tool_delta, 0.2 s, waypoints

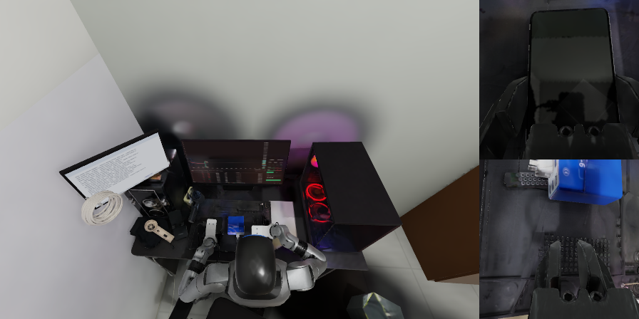R 60 1001 352, -61 74 29, 3 -35 94, 15. L -171 1073 382, 2 68 73, 100 1 -3, 78. Camera 1086, -2 77 64, 100 3 0

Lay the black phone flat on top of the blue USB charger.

R500500499501499500499 L538515472495503504487
